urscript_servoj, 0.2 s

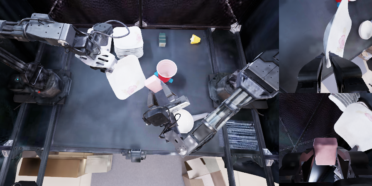R joints 43 20 -1 -80 110 79, -100 -68 298, 93 35 -4, -32 78 -54, 35. L joints -8 -11 7 8 76 -75, -27 106 274, 9 -32 -94, -42 -87 25, 8. Camera -314 -22 805, 35 2 -94, 3 -100 -1
servoj([0.7418, 0.3554, -0.0182, -1.3932, 1.9145, 1.3864]) # right
rq_move(108) # right
servoj([-0.1390, -0.1963, 0.1198, 0.1396, 1.3312, -1.3131]) # left
rq_move(221) # left

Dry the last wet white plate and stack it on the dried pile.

servoj([0.7682, 0.3750, -0.0249, -1.4028, 1.9559, 1.4146]) # right
rq_move(255) # right
servoj([0.0274, -0.1738, 0.0851, -0.0988, 1.3638, -1.6088]) # left
rq_move(255) # left
